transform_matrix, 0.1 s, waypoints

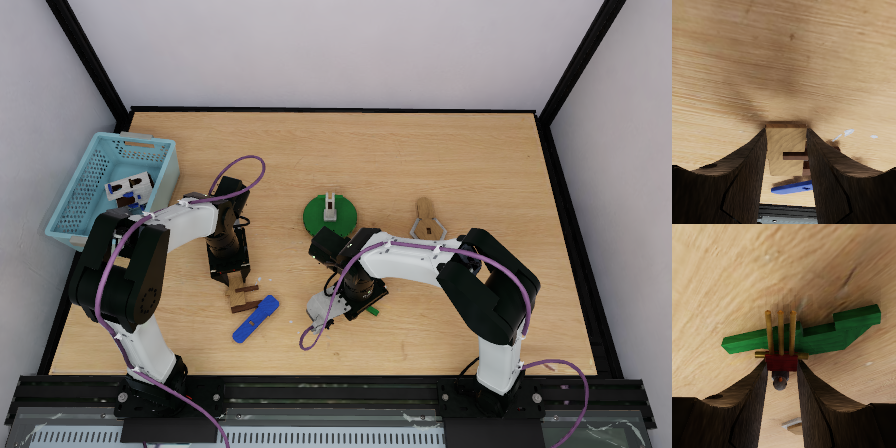R 215 -83 17, 0 -2 -100, 81 59 -1, 23. L 256 214 13, 6 1 -100, 22 -98 0, 31. Camera -152 0 963, 50 -1 -87, 0 -100 1
right matrix: -0.589 0.808 -0.001 0.215 0.808 0.589 -0.018 -0.083 -0.014 -0.012 -1.000 0.017; gripper: 0.023
left matrix: 0.974 0.217 0.061 0.256 0.216 -0.976 0.012 0.214 0.062 0.002 -0.998 0.013; gripper: 0.031

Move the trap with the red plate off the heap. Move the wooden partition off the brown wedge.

right matrix: -0.588 0.809 0.002 0.215 0.809 0.587 -0.017 -0.083 -0.015 -0.008 -1.000 0.017; gripper: 0.000
left matrix: 0.976 0.210 0.055 0.255 0.209 -0.978 0.023 0.216 0.059 -0.011 -0.998 0.016; gripper: 0.000
